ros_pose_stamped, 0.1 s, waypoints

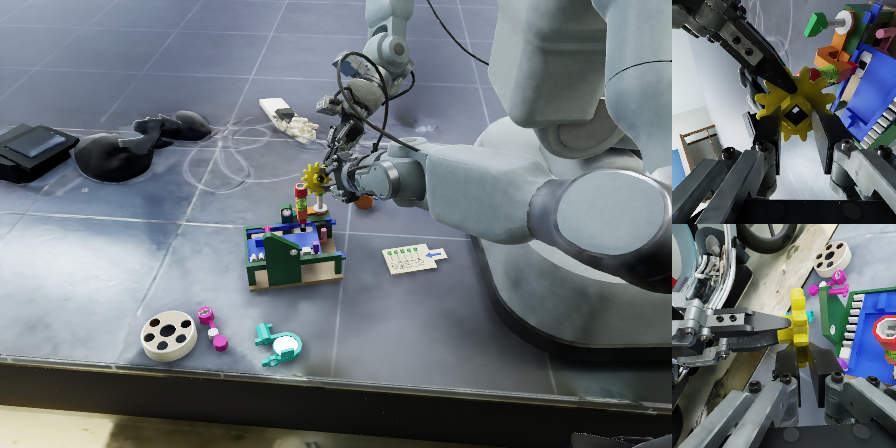R 374 -17 248, 44 73 -52, 47 -69 -55, 10. L 383 10 253, 46 -70 -54, -22 50 -84, 23. Camera 368 863 873, -1 -76 -65, -100 2 0
right_pose: {position: {x: 0.3745, y: -0.0171, z: 0.2484}, orientation: {x: -0.862, y: -0.137, z: -0.317, w: 0.372}}
right_gripper: {position: 0.0098}
left_pose: {position: {x: 0.3826, y: 0.0102, z: 0.2531}, orientation: {x: -0.214, y: 0.852, z: -0.451, w: 0.158}}
left_gripper: {position: 0.0228}

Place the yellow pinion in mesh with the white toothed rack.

right_pose: {position: {x: 0.3737, y: -0.0169, z: 0.2485}, orientation: {x: -0.861, y: -0.136, z: -0.318, w: 0.373}}
right_gripper: {position: 0.0000}
left_pose: {position: {x: 0.3824, y: 0.0097, z: 0.2534}, orientation: {x: -0.210, y: 0.854, z: -0.449, w: 0.155}}
left_gripper: {position: 0.0308}
